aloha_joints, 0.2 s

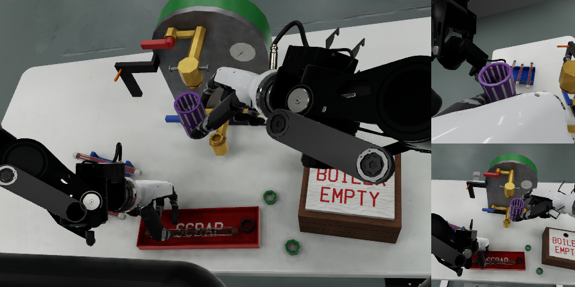R joints 110 -51 -17 122 -16 -13 -23, 341 -36 258, -13 91 -40, 98 5 -21, 37, tips -42 122 189, -44 177 205, -49 122 152, -69 128 142, -89 134 133. L joints -100 5 35 -109 12 32 43, 272 60 27, -28 -36 -89, 95 2 -31, 22, tips 37 99 198, 40 157 210, 44 111 154, 66 116 149, 87 119 142. Camera 6 -209 714, 53 25 -81, 13 -97 -22
[-1.744, 0.095, 0.602, -1.910, 0.212, 0.560, 0.755, 0.21, 0.037, 0.099, 0.198, 0.040, 0.157, 0.210, 0.044, 0.111, 0.154, 0.066, 0.116, 0.149, 0.087, 0.119, 0.142, 1.913, -0.883, -0.301, 2.123, -0.278, -0.232, -0.402, 0.39, -0.042, 0.122, 0.189, -0.044, 0.177, 0.205, -0.049, 0.122, 0.152, -0.069, 0.128, 0.142, -0.089, 0.134, 0.133]

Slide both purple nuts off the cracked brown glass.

[-1.744, 0.095, 0.602, -1.909, 0.212, 0.560, 0.755, 0.28, 0.037, 0.100, 0.197, 0.040, 0.156, 0.210, 0.044, 0.111, 0.154, 0.066, 0.116, 0.149, 0.087, 0.119, 0.142, 1.913, -0.883, -0.301, 2.123, -0.278, -0.232, -0.402, 0.23, -0.042, 0.121, 0.189, -0.044, 0.177, 0.205, -0.049, 0.122, 0.151, -0.069, 0.128, 0.142, -0.089, 0.134, 0.133]
